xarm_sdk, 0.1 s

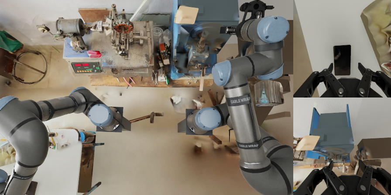R 369 -347 647, 51 0 -86, -3 -100 -2, 88. L -406 761 297, 1 0 -100, 99 -13 0, 87. Camera -113 -9 1434, 21 5 -98, 4 -100 -4
right.set_servo_cartesian([369.0, -346.8, 647.2, -178.8, -30.3, -2.1])
right.set_gripper_position(850)
left.set_servo_cartesian([-405.9, 761.0, 296.5, 179.7, -0.3, 82.4])
left.set_gripper_position(848)

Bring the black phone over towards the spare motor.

left.set_servo_cartesian([-418.3, 755.2, 287.9, 179.7, -0.2, 82.7])
